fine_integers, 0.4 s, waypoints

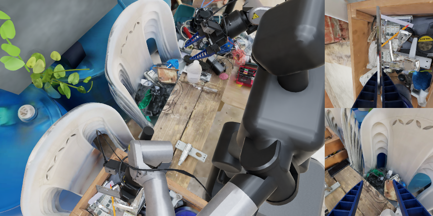R 321 -224 306, 67 55 -50, 61 -79 -4, 60. L 343 389 248, 16 46 -87, -6 -88 -47, 7. Camera 196 433 1295, 14 -36 -92, -94 -35 0
32109,-22446,30643,-23262,-7683,-13225,5969,34329,38932,24761,-26444,1366,-1916,698

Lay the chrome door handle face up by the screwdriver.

31713,-20132,31856,-22884,-7931,-13221,5426,34097,38440,26724,-26420,1319,-1992,0
